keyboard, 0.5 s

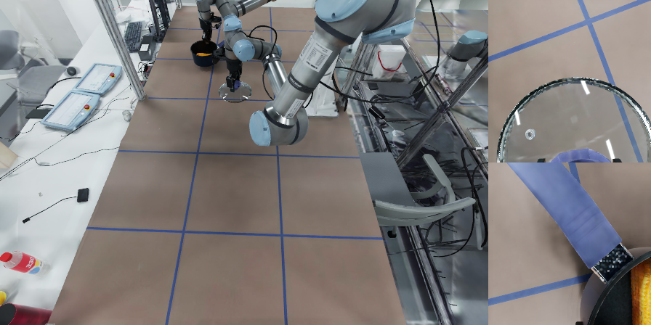R -236 912 1592, 1 100 0, -27 0 -96, 4. L -48 830 1057, 0 100 0, 38 0 93, 63. Camera 1000, 0 82 57, 100 0 0

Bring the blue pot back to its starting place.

R> d1 s2 x4 L> x41
